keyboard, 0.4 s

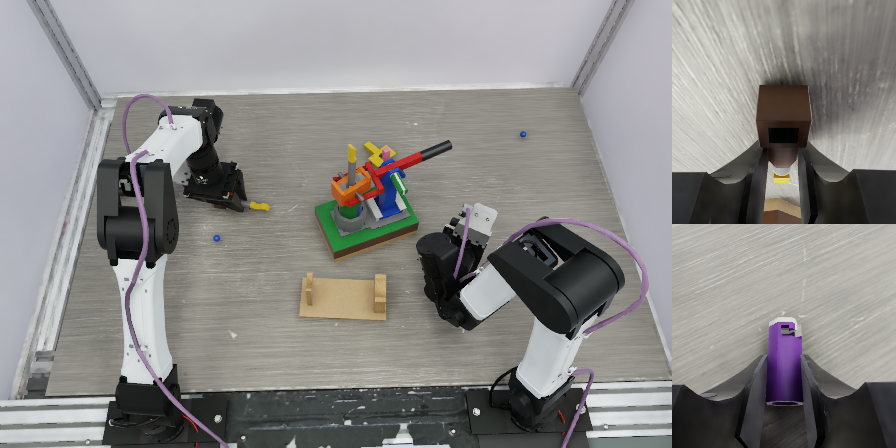R 254 929 518, 46 25 85, 88 0 -48, 24. L -217 946 611, 4 100 -1, 17 0 99, 20. Camera 959, -1 86 51, 100 1 0

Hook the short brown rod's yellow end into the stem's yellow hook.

R> f4 x11 L> x10
